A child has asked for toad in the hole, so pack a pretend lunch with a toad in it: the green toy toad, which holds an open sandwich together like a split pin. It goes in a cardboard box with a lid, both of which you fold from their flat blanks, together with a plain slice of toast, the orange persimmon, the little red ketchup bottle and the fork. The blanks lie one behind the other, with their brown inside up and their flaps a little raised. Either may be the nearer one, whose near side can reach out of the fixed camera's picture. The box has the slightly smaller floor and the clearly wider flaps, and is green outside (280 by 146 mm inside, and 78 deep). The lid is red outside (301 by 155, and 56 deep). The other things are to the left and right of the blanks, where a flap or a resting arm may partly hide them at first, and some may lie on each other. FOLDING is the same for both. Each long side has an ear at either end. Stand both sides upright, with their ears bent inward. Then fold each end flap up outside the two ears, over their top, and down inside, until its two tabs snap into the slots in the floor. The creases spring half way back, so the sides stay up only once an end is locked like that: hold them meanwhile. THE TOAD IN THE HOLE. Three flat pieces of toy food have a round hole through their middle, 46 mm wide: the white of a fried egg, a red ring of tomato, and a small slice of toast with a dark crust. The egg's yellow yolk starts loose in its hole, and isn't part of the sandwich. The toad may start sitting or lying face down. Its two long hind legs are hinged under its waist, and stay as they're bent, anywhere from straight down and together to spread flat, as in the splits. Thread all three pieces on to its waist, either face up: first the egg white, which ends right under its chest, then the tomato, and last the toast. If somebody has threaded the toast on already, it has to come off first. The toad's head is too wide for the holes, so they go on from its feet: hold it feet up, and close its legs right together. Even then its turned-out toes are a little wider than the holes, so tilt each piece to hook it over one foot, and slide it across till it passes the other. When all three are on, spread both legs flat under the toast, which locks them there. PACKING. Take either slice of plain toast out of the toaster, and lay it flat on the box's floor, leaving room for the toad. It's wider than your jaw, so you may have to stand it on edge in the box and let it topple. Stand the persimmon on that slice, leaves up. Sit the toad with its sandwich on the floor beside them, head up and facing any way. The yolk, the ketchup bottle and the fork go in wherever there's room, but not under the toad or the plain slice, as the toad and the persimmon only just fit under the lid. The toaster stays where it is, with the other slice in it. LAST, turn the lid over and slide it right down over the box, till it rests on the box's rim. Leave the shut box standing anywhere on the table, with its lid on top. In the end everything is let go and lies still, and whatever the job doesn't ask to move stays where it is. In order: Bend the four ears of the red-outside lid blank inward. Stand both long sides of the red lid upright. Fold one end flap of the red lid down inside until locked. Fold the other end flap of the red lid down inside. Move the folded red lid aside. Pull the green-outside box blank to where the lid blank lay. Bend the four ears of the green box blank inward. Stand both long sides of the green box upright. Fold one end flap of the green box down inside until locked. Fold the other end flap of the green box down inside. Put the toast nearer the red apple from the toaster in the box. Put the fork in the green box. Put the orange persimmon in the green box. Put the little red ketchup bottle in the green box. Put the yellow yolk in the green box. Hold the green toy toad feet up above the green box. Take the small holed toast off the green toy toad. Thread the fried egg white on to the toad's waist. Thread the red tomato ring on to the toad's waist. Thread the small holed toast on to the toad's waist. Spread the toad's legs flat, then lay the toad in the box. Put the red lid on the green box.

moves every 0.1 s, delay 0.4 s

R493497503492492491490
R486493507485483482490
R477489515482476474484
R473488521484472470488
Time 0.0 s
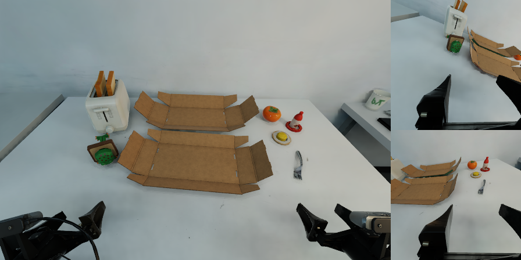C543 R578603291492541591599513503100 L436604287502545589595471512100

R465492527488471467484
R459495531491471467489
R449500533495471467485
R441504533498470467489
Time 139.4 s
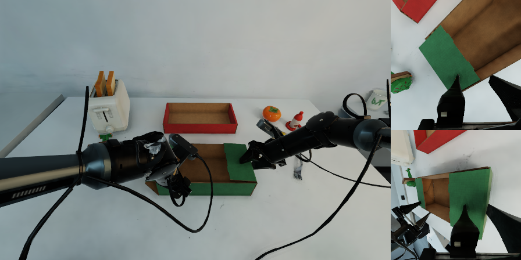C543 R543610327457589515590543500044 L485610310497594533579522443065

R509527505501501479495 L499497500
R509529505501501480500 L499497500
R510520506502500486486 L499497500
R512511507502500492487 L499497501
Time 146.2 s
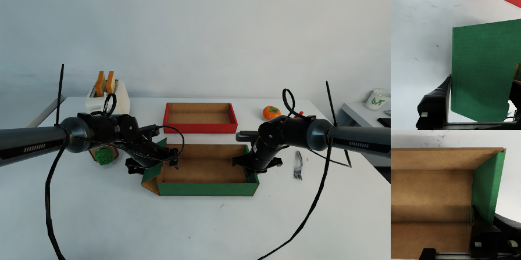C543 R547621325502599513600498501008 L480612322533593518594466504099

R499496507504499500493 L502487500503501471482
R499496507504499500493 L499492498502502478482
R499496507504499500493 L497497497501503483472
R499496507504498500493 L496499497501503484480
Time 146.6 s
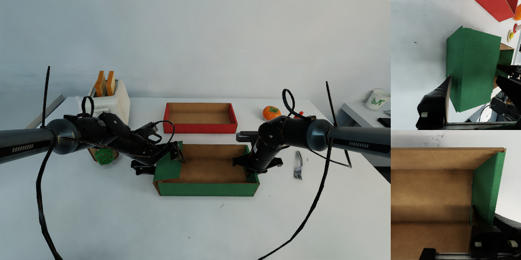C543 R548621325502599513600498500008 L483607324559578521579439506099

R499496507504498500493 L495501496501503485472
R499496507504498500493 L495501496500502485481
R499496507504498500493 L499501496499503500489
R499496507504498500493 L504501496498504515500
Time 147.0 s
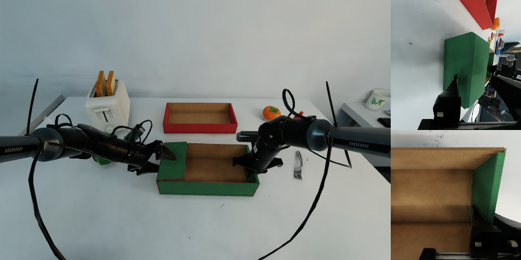C543 R548621325502599513600498499008 L479607324573565523565425505063

R499496507503499500493 L506503496497504527500
R498497506503499501493 L505503497498504533500
R498498505 L503505497498503535500
R498498505 L500507497499501536500
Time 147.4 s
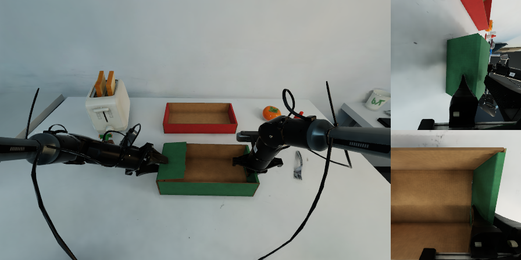C543 R548621326503599513600497500008 L477609324575563522563423505043

R498498504 L497509498500500536500
R498498504 L496509499500500536500
R498498504 L495516499500500531493
R498498504 L493523499499500526493
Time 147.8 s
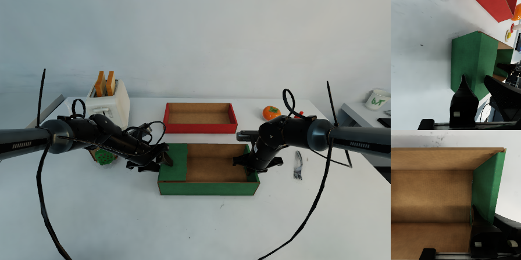C543 R548620326503599514600497501008 L480610323543589516589456504043

R498498503 L492529498498500521493
R498498503 L493530497498500520500
R498498504 L492521498499500514486
R499498503 L490511498499500508487
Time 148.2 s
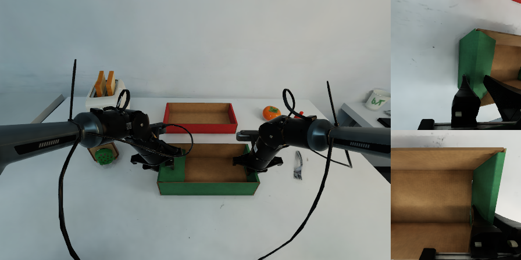C543 R548620326503599514600497501008 L480614323516597517599483504037

R499498503 L490505499500500504482
R499498503 L490504498499501502488
R499499503 L492503498499501502483
R499499503 L495503498499500501486
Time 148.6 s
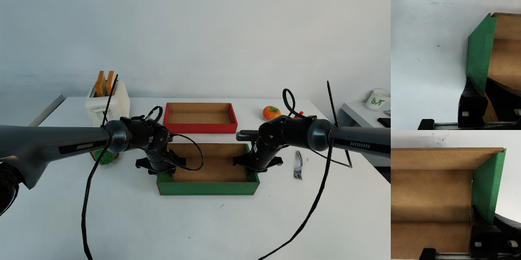C543 R548620326503599515600497501008 L478621323501599515600498504022

R499498503 L497503498500499501492
R499498503 L497503498500499501492
R499499503 L497503497500499501492
R499499503 L497497497
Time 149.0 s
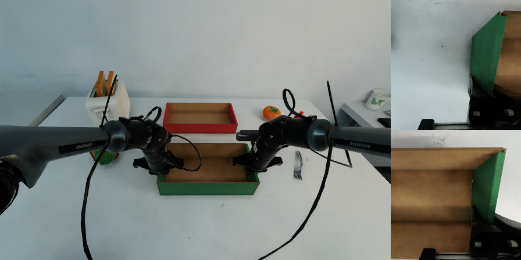C543 R548620326502599515600497501008 L476621323500599515600500502008

R499499503 L497492498
R499499503 L497493498
R499499503 L498493498
R500499503 L498494499
R500499503 L498494500
R500499502 L498494500
R499499502 L498494499
R499499502 L498494500
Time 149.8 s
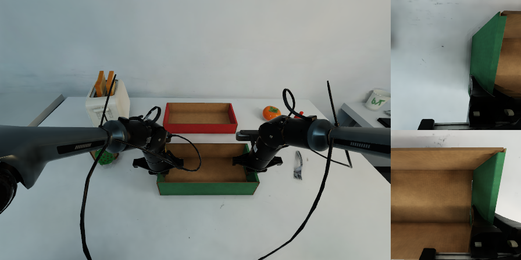C543 R547620326502599515600497501008 L476620323500599515600500502008

R500499502 L498495500
R500499503 L498494500
R500499503 L498494500
R500499502 L498495500
R499499502 L498495500
R499499502 L498494500
R496496514 L494492512
R492494526501502500493 L490490525500501501492
R489498535 L488495535
R489506536 L489503537
R494508523499501500528 L493506523499500500527
R499506511499500500528 L497504509498499500527
R502503502499500499521 L500501500499499500520
R503503500
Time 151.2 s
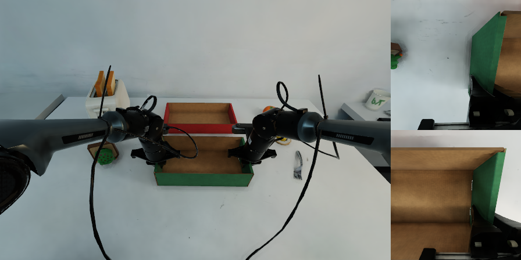C543 R543620337502599517600498500011 L472620334499599517600501501011

R503503500
R503503500
R503503500
R503490500 L500487499
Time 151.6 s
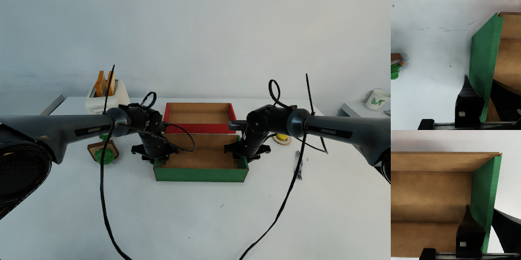C543 R543620338502598518600498501035 L471621335499599515600500502034

R503477499 L500474500
R503454498 L500452500
R504437496 L500434500
R503450496 L500449499
R503473495 L500471497
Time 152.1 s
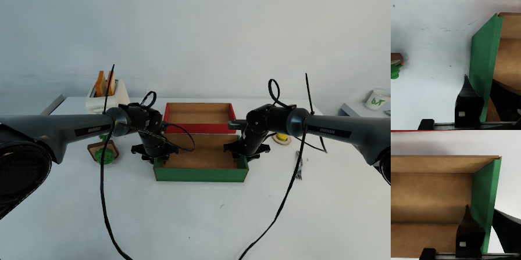C543 R542618339502598518600498500035 L471619335499599514600501502034

R503493495 L501491497
R502499496 L501497499
R502498497 L502497500
R502498497 L502497500
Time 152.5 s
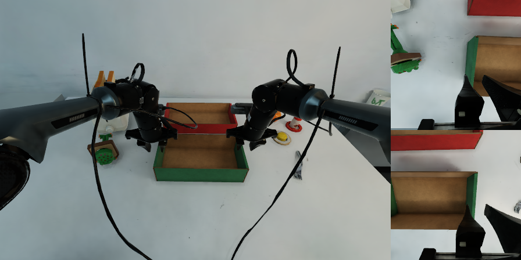C543 R543603339503598518600497500035 L471603335498599515600501503034

R502498497 L502497500
R502498497 L502497500
R501498497 L502497500
R502498498 L502497500
R502498497 L502497500
R502498497 L501497500
R501498497 L501497500
R501498497 L501498501
R502498497
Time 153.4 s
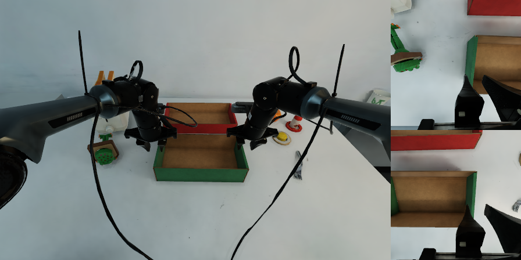C543 R543603339502598517600498500035 L471603335499599514600501503034

R502498497
R501498497
R501498497
R502495497 L500497500
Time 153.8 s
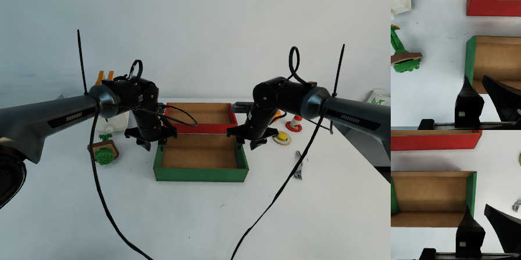C543 R543603339502598517600498500035 L471602335499599515600501502034

R502492496 L500495500
R524494499498505501500 L482489523509496503500
R546498501497509501500 L463484545519491505500
R562502499497512500500 L448478561527489507500
R567505496496513500500 L438472570532488509500
R566506490496513500500 L437465568533490509500
R564505489497513501500 L437460564533491509500
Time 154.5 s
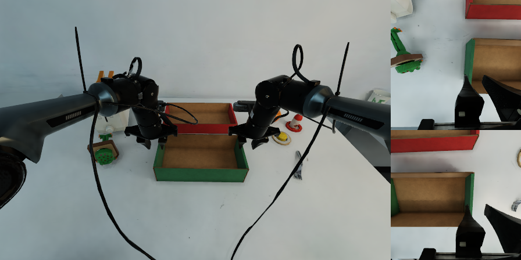C543 R551602340503599516600498493035 L467599342496597524600503506034

R562505485498514502500 L438453559533494510500
R561506483499514502500 L438448556533495510500
R560506479499514502500 L440442551534499511500
R559506475499514502500 L441437546534501512500
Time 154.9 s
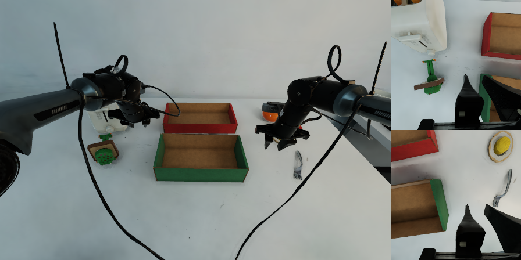C543 R571604339506599511598497480035 L449592360484585550598508518034

R538503482500509501500 L461455530523502509500
R518501490501504501500 L481474516513502505500
R503499497 L494489506505502502500
L500494503503502500500
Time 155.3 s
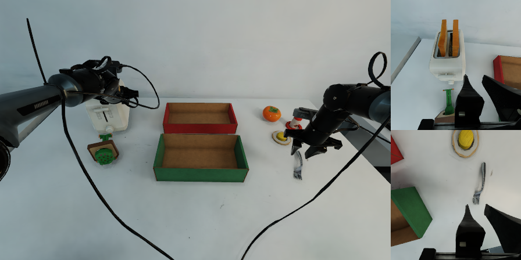C543 R592606333506600508593498463035 L429576376473560575596512525034

L499495502
L499496502
L499496501
L499496501
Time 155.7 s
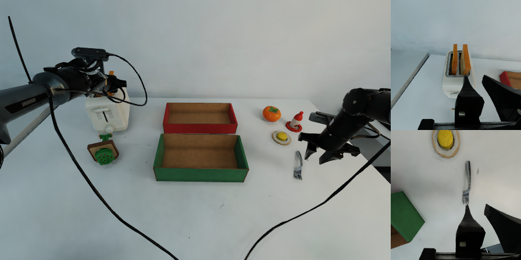C543 R597606331506600508591498459035 L424571380472552581596513525034

L499496501
L499496501
L499497501
L499497501
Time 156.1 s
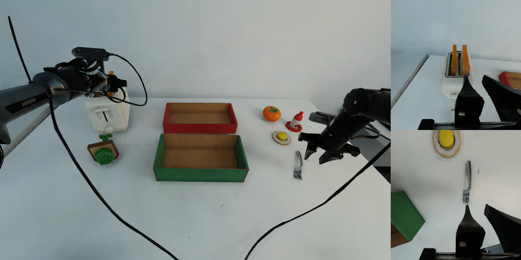C543 R597606330505600508592499460035 L425571380472552581596513525034

L499497501
L499497501
L499497501
L499497501
L494502514
L488508527502502501500
L485512532
L487519532
L489520530
L491519529
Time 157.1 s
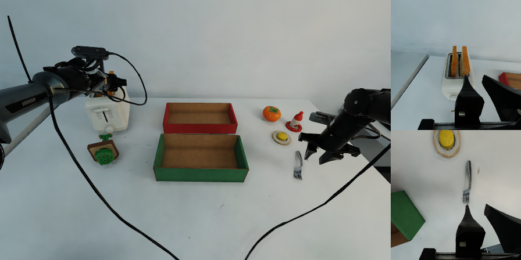C543 R597606330505599509592499460035 L423571385472549582596513524034

L491518528
L492514522
L493511517
L496507510500501500494
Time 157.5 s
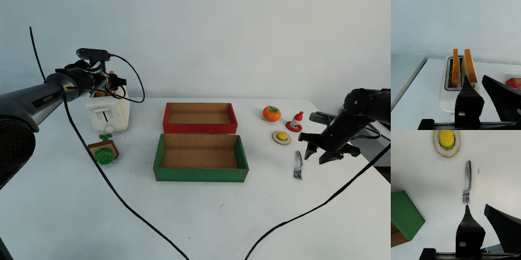C543 R597606330505599509592499460035 L419576393473550582596514524034

L497504506500501500494
L498503503500501500488
L498503502500500499488
L498503502501500499488
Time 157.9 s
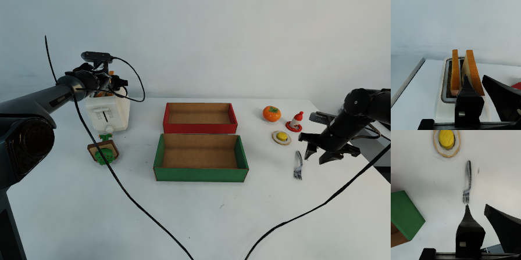C543 R597606330505599509592499460035 L418579399473550582596514523032

L497503502501500500489
L498503502500500500491
L499504502500500500492
L499504502500500500492
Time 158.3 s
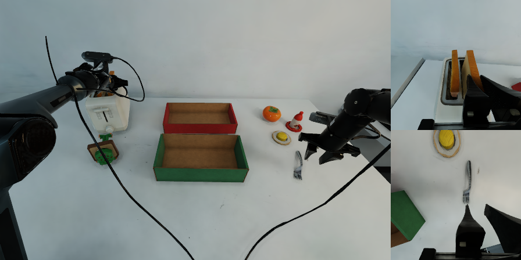C543 R597606330505599509592499460035 L418579399474550582596514522016

L499504502500500500495
L498504502500500500495
L499496502500500500504
L501489502
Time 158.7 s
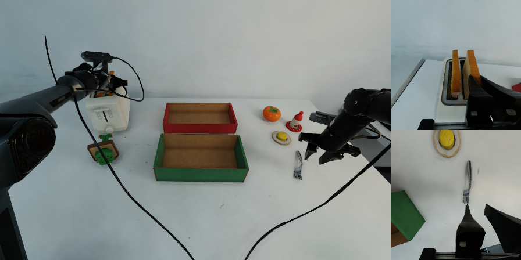C543 R597606330505599509592499460035 L417579399473550582596514523012

L501483502
L501480501
L502473501
L504466500
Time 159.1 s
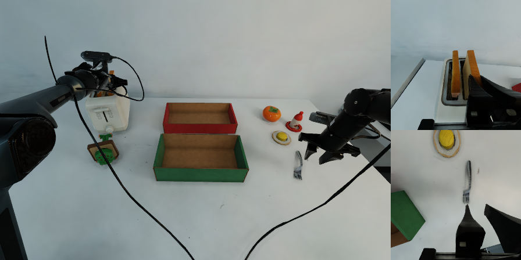C543 R597606330505599509592499460035 L417578399473550582596514523013

L507462500
L508463500
L506479501
L503495501
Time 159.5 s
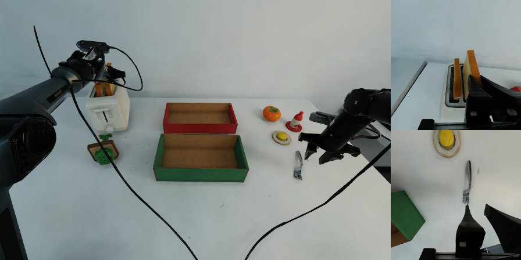C543 R597606330505599509592499460035 L418566400473549583596514524014

L502505501
L501508502
L501507502
L501504502
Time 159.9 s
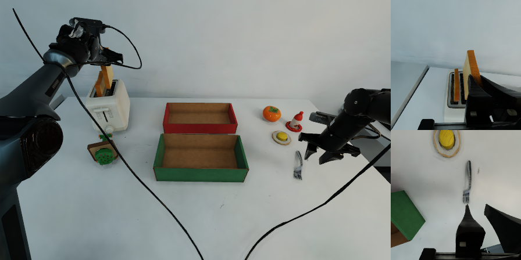C543 R597606330505599509592499460035 L419556400473549583596514523014

L501504502
L501503502
L501504502
L501504502
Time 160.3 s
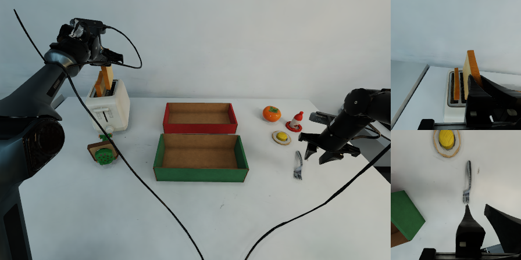C543 R597606330505599509592499460035 L419557400473550582596514523014

L501503502
L501504502
L501504502
L501504502
L501504502
L525498489500501497500
L548492476500502495500
L565490463501503493500
L568486456502504494500
L563491450502503494504
L558496448501503494500
L554504445501504495500
L550510442500505495500
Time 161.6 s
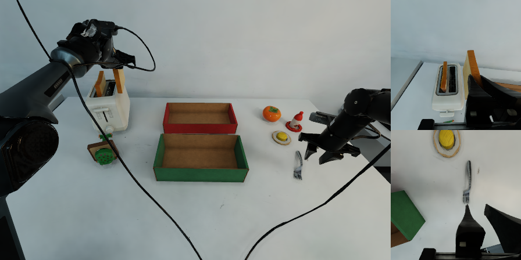C543 R597606330505599509592499460035 L438556390479553582598508520014

L545517439500505496500
L541521439499506497500
L535527438499506498500
L530532437499507498500
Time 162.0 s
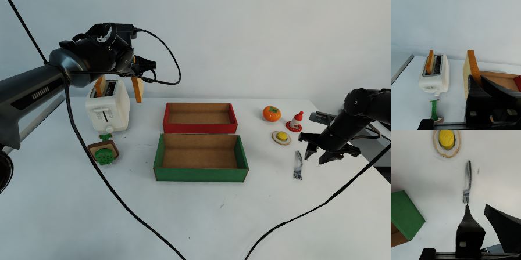C543 R597606330505599509592499460035 L457557371486555582599502515014

L524537437499508499500
L519540438498508500500
L518549460499506506500
L517557482501502512500
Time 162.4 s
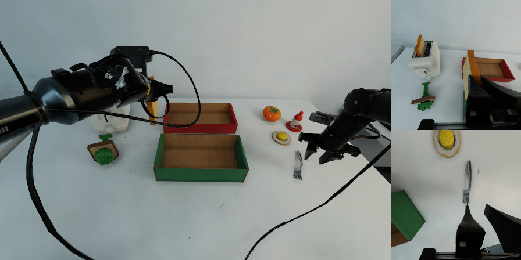C543 R597606330505599509592499460035 L472568346495558581600499507014

L518564497502500520500
L521569501502499526500
L517555501502499525500
L513538501502499522500
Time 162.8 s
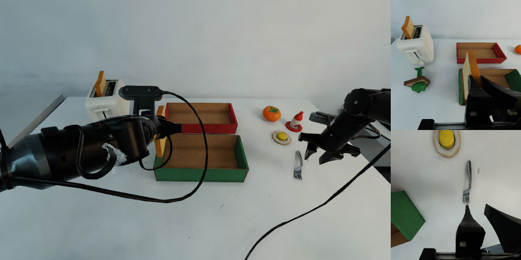C543 R597606330505599509592499460035 L478581333499560580600503500014

L505517502503499514520
L501504503503498507520
L498498503503499503512
L497498503502499502500
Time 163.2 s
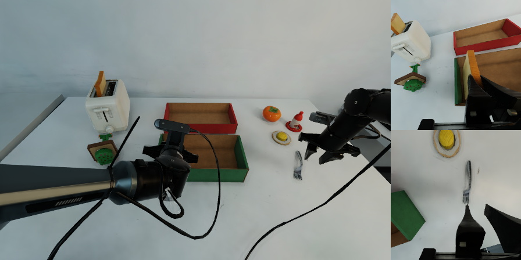C543 R597606330505599509592499460035 L485603333483558580595530498017

L498499502
L497499502
L500491499
L504482496
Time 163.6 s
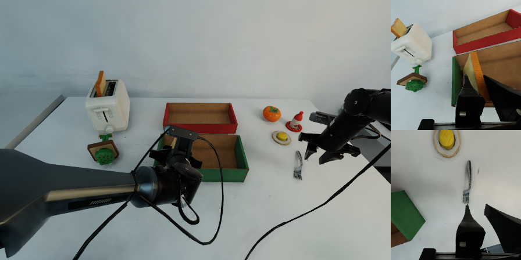C543 R597606330505599509592499460035 L486603333481557580594533499033

L506476493
L506472491
L501480494
L498489497
L496496499
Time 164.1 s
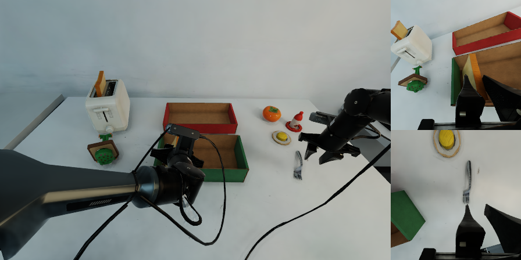C543 R597606330505599509592499460035 L488600332481556581594534499033

L496498499
L497497500
L497497500
L496497500
